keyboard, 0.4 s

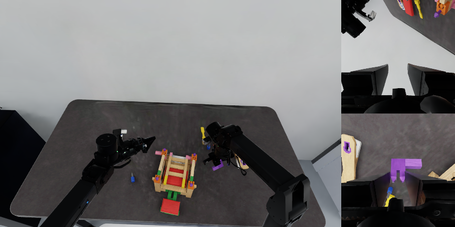R 234 756 371, 12 99 8, -91 14 -39, 24. L -70 609 392, 74 24 63, -57 71 40, 32. Camera 886, 1 75 66, 100 -2 0

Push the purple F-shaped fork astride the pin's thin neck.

R> a26 r17 w2 i3 e11 j11 x24 L> a1 f1 x1
